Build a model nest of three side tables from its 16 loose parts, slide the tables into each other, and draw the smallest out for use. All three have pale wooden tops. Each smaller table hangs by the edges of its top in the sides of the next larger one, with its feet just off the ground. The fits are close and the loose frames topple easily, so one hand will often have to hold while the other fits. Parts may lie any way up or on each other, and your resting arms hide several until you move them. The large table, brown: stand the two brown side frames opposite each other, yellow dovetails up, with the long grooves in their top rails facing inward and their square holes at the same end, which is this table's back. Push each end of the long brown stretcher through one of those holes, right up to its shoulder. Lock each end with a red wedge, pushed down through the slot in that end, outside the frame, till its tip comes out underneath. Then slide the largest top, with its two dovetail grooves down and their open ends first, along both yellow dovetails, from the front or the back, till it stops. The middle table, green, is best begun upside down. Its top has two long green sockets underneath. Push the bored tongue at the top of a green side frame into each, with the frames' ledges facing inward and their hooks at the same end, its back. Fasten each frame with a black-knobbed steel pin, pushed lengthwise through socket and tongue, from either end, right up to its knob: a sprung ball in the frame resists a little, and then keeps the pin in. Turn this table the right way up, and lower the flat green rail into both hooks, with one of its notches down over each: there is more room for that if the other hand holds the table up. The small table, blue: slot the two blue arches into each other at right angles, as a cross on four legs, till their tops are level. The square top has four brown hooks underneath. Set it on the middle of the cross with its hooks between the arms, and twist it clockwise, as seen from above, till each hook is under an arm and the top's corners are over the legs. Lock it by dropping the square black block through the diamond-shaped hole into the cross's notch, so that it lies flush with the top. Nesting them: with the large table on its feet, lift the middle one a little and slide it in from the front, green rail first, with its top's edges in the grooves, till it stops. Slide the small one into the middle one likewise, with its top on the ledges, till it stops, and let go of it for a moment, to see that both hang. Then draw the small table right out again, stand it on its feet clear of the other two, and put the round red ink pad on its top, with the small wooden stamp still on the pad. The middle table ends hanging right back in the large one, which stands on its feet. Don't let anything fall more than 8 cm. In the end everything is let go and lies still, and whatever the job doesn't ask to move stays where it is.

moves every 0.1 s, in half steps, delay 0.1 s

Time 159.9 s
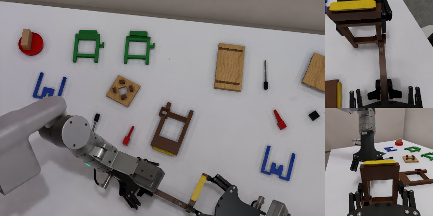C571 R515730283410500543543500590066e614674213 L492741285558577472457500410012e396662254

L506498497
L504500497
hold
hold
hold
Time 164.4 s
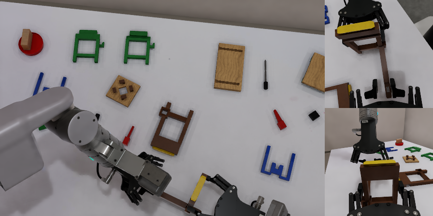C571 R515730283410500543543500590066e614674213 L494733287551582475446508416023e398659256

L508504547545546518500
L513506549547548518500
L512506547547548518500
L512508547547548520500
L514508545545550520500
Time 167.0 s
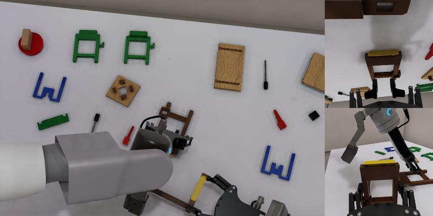C571 R515730283410500543543500590066e614674213 L501739319518587547406500535023e418650272

hold
hold
L500504502500500500540
L503506506500500500540
L503512508500500500537
L505518507500500500518
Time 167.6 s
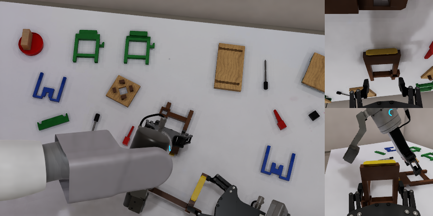C571 R515730283410500543543500590066e614674213 L501740320518586547406500535060e418650272

L505522509498500500507
L506522511
L504524512
L505526507
L505524505
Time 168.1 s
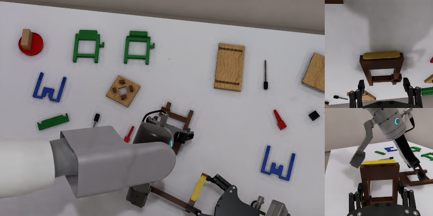C571 R515730283410500543543500590066e614674213 L502744324518586547406500535072e421652273

L505520507
L504514503
L502510502
L502506500
L502504498
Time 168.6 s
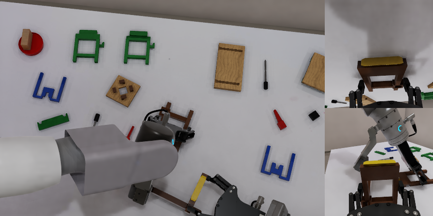C571 R515730283410500543543500590066e614674213 L503748325518587547406500535072e423654274

L503502496
L503502496
L502502498
L502502498
L501502496
L501502496
L502502498
hold
L502502498
L502502498
L502502498
L502502498500500500460
L502500498500500500460
L500500498500500500460
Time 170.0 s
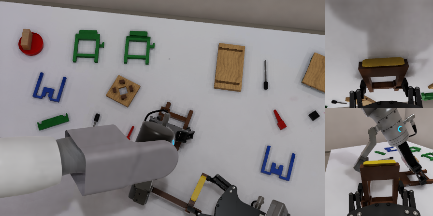C571 R515730283410500543543500590066e614674213 L503748325518587547406500535066e423654274

L500500500500500500460
L500500500500500500460
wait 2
L500494498
L500488498
L498476498496496499490
L497464496491492495490
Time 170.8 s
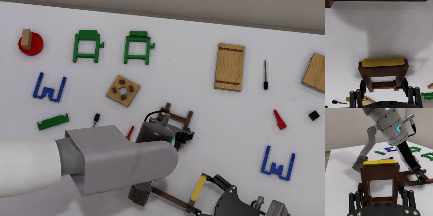C571 R515730283410500543543500590066e614674213 L503747324517587546406500535066e422653274

L493456493481484490490
L486456488470478486490
L478458489463470483490
L474464485455464482490
L474470483453462480490
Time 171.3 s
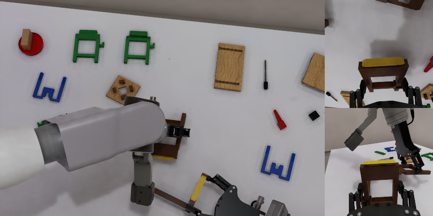C571 R515730283410500543543500590066e614674213 L499739318521595523402518513066e417650272

L474472485453462480490
L472478484451462480490
L471484482451462480490
L469488480451460480490
L469492480451460480490
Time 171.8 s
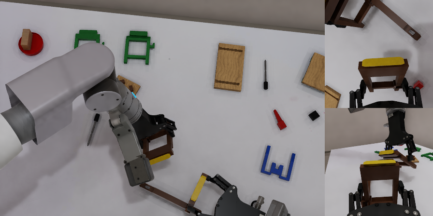C571 R515730283410500543543500590066e614674213 L493733311537592487411531467066e412652269

L469496478451462480490
L471498476449462481490
L471502476449462481490
L469506478449462481490
L473510477453466484490
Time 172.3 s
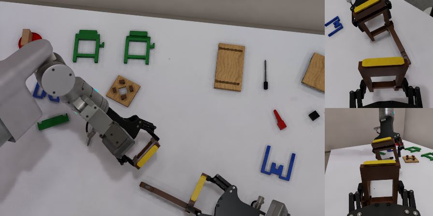C571 R515730283410500543543500590066e614674213 L487731304562570465436520426066e407658265

L479514477458468485490
L491514479468476488490e490512489
L494518483477484491490e495506495
L500514488487492496490
L505512491
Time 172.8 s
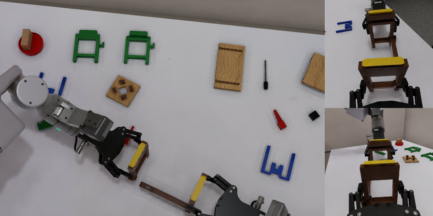C571 R515730283410500543543500590066e614674213 L484734299578550462455501411066e404663261

L505504495
hold
hold
hold
L502504498
L501510494
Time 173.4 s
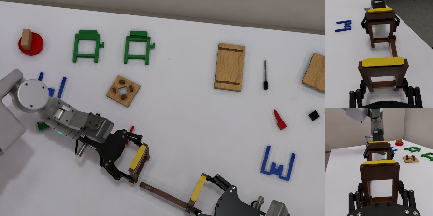C571 R515730283410500543543500590066e614674213 L485735298578550462456500410066e404663261

L501508494
L501502496
L504498499
L504500499e503486508
L504500497e505484507
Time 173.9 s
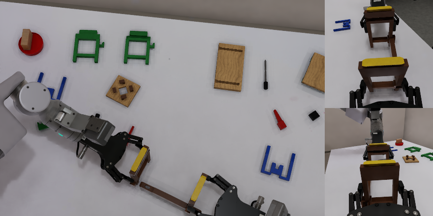C571 R515730283410500543543500590066e614674213 L485736297578549462456500410066e404664261

L504498497
L506496499
L506496499
L506498499
L504498499
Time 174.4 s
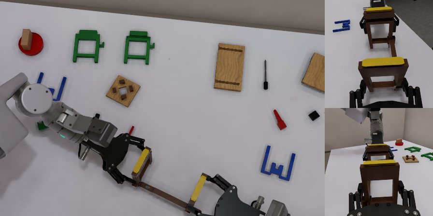C571 R515730283410500543543500590066e614674213 L486736297578550462456500410066e405662262

L506498499
L506498499e505486507
L508498497e505484507
L508498497
L508498497
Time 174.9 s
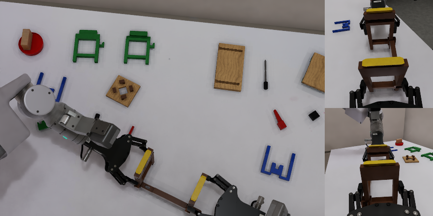C571 R515730283410500543543500590066e614674213 L487736296578550462456500410066e405660263

L506498499
hold
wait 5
R498502500 L504500497
R500504500 L506502497
R500508500 L509504495
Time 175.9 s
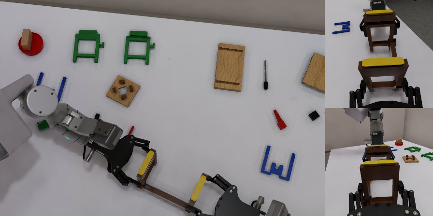C571 R515730283410500543543500590066e614674213 L489736295578550462456500410066e406660263

R498510498 L513506492
R497510496 L515506490
R500510498 L515506490
R500510498 L515506490
R498508498 L515506490
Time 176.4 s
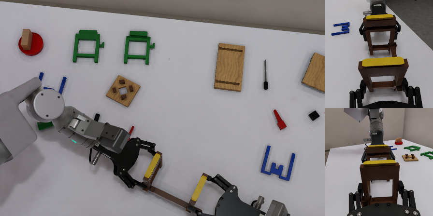C571 R516732284410500543543500590066e613675214 L492737294578550462456501410066e406660263

R498506498 L511504492
R497502496 L509506493
R497502496 L505506493
R497502496 L503504494e503490504
L501504494e503490504
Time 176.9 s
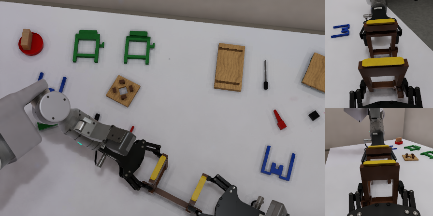C571 R515732284410500543543500590066e613676214 L495737293578549462456501410066e407660264

L501506492
L501506494
L501504494
L501504494
L501506494
L501506494
L501504494
L501504494
L501506494
L501506494
L501504494
L501504494
L501506494
L501506494
R500500498500500500514 L499504496500500500514
R500498500500500500507 L500502498500500500508
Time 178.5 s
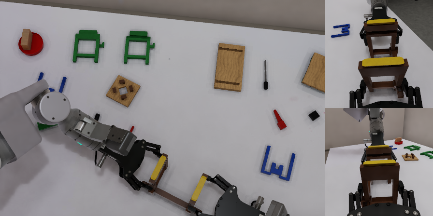C571 R515732284410500543543500590066e613676214 L495737293578550463456501410066e407659264

R500498500500500500506 L500502498500500502506
R503498504
R510500501 L494496503
R516500498 L489494506
R529500492 L477486511
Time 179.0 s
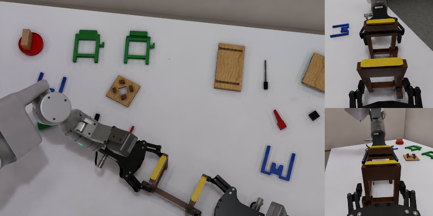C571 R516732282410500543543500590071e613675213 L495737293578550462456501410072e407659264

R539498487 L468480516
R547498486505496495500 L462480521504502501500
R550496485511492490500 L463480523510506503500
R550494497521484479500 L467486525523516507500
R545492504531476472500 L473492522534524512500
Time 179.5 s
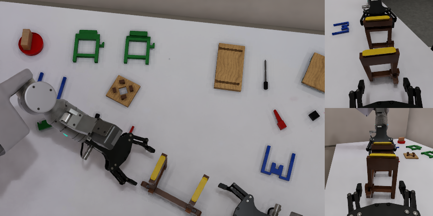C571 R525732277407503537537493593071e616672210 L487733297575554462452504412072e405656263

R543486521542470466500e504484501 L483496520542530515500
R542488529547466461500e501488510 L488502516551536517500
R544486543549466461500 L490504513553540519500
R543488547549464461500 L490500513553540519500
R539488551550462463500 L490502513553538517500
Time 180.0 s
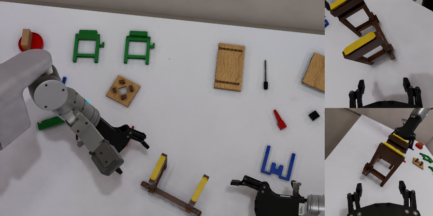C571 R534732280404526510496452588071e616667213 L481735302552581472425527440072e405647264

R540490555550462463500 L491502511551538517500
R540492559550462463500 L493502511551540519500
R540492561550462463500e481502541 L496500513553540519500
R539494565547462461500e477504541 L495502511551540517500
R537494570548462463500 L493504509551540517500
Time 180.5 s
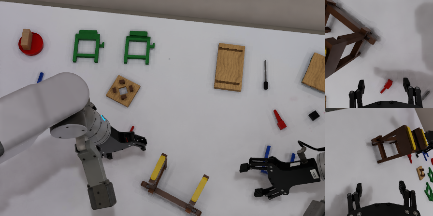C571 R544733291420559493446432549071e612664224 L477738307529596502405529487072e402642261

R538494572545460462500 L493506507551538519500
R554502570546452452500e460396582 L492508503549538520500
R561504581547448445500e455430571 L494508501543536517500
R558504591547450445500e455454556 L492508499536530513500
R551504596544454448500e451464553 L494508497525520509500
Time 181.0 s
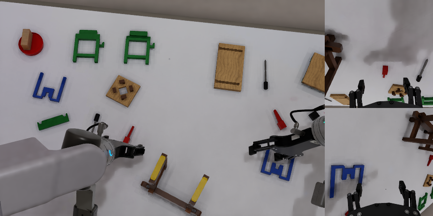C571 R555736307450586496414449497071e604651240 L475739311519590539405507530072e398641257

R543504593538458451500 L495510493515512506500
R539508584530466456500 L497506496506506503500
R532508572525472462500 L497504496
R525504553519482473500 L496502499
R515500538512488484500e472480518 L496502499
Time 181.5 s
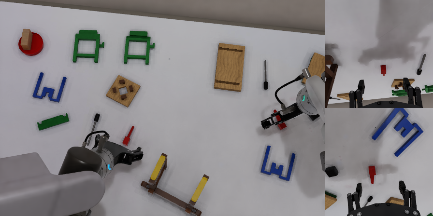C571 R565739327487598512410494457071e593645250 L474739311519586547408500538072e396642256

R511498523507496491500e481482513 L498502498
R509494509
R504494503
R503494504
R503494504
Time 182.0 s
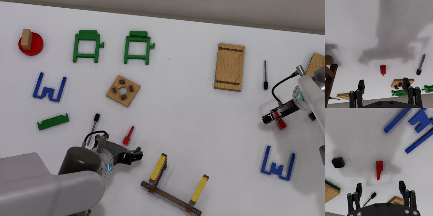C571 R566740331493598516411501454071e590643252 L474739311519586547408500538072e396642256

R503494504
R503494504
R503494504
R503494504
R503496504
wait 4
R498504502500500500460 L500504502500498500460
R497508504500500500460 L501508506500498500460
R495514505500500500465 L503512510500500500465
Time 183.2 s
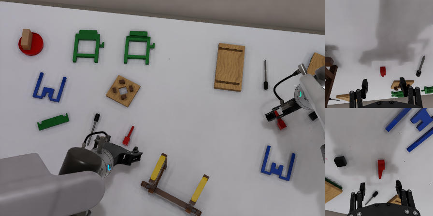C571 R567740331493598516411501455049e590643253 L474740311519587546407500537050e397642256

R493520507500500500484 L506514513500500500484
R493522507500500500494 L506516513500500500494
R493522507e478504513 L506518513
R495524505e480504513 L506518513
R501524504 L506520513
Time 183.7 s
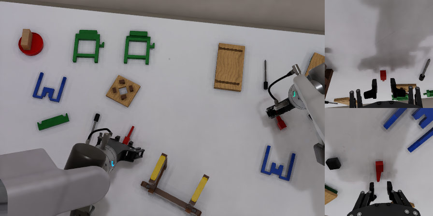C571 R565744333492598516411500455024e587645255 L475744313519587546407500537025e399644259

R499524504 L504520514
R496524503 L504518512
R498516500 L503512508
R500510498 L503508504
R500506500
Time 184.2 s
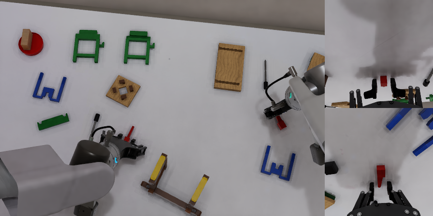C571 R565748334492598516411501455024e584647256 L476748316519587546407500537025e402645261

R500504500
R498504498
R498504498
R498504498
hold
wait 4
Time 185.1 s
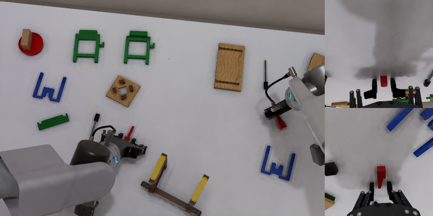C571 R565749334493598516411501455024e584647256 L476748316519587546407500537024e402645261

hold
L500502500500498500476
L500502500500498500476
L500500502500500500489
L500500502500500500490
L500494502500500500490
L500486500500500500490
L502474498494496499490
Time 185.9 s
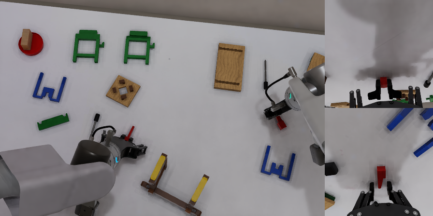C571 R565749334493598516411501455024e584647256 L476749316519587546407500537011e402645261

L504464497489492495490
L508456497481482490490
L509456491470474486490
L511458490463468483490
L510464487455462480490
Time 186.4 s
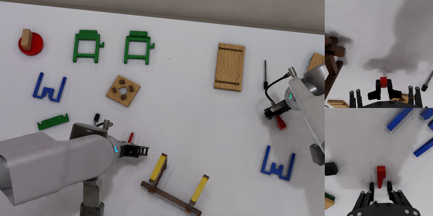C571 R565749334493598516411501455024e584647256 L477742310520594527403515520011e401642261

L510466487453462480490
L510468487453462480490
L510470485451460480490
L510472483451460480490
L510474481451462480490
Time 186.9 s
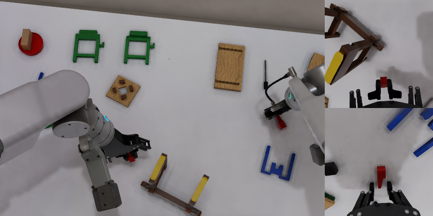C571 R565749334493598516411501455024e584647256 L481735302535593491409532472011e402642261

L507476477449462481490
L505478475447462481490e491530495
L505480475447462481490e489532489
L509480477449460481490
L509480475449460483490
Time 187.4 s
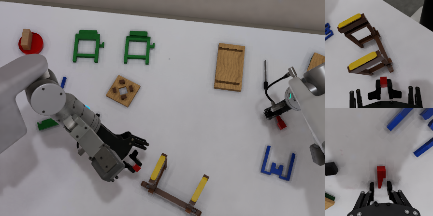C571 R565749334493598516411501455024e584647256 L484728295560572465433522429011e401648261

L507490475456468486490
L507500477464474487490
L510508483477482491490
L508514485485488494490
L511510492494494497490
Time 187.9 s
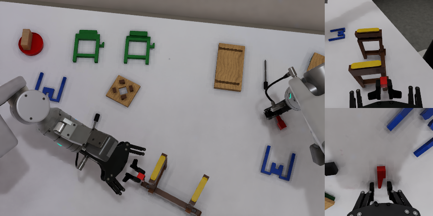C571 R565749334493598516411501455024e584647256 L487728289577551462455502411011e398653258

L505510495
L504502499
hold
L502496500
L502496500
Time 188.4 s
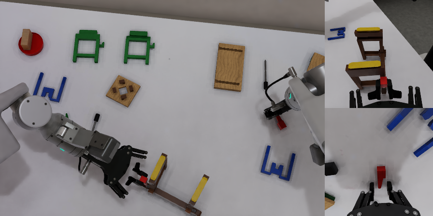C571 R565749334493598516411501455024e584647256 L488730288578550462457500410011e398654258

L502496502
L502496502
L502496502
L500496502
L500496502
L500496502
L500496502
L500496502
L500496502
L504498499
L508498497500498498490
L506500497
L502502498
L502504500
L502506500
L502506500
